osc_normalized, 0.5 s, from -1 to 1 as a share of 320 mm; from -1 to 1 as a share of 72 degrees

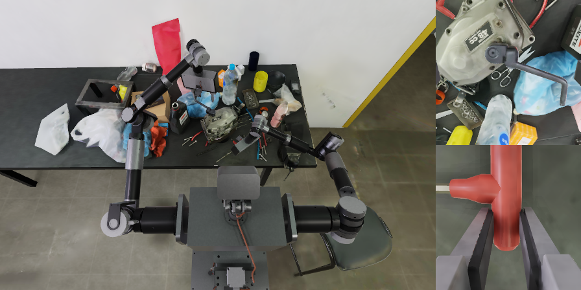R 455 -65 49, 21 16 -96, 61 -79 1, 13. L 563 125 371, -1 -6 -100, 29 95 -6, 82. Camera -150 41 1261, 46 2 -89, 0 -100 -2

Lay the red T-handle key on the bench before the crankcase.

[-0.057, 0.046, -0.013, -0.002, 0.002, -0.105, 1.00, 0.000, 0.000, 0.000, 0.000, 0.000, 0.000, -1.00]
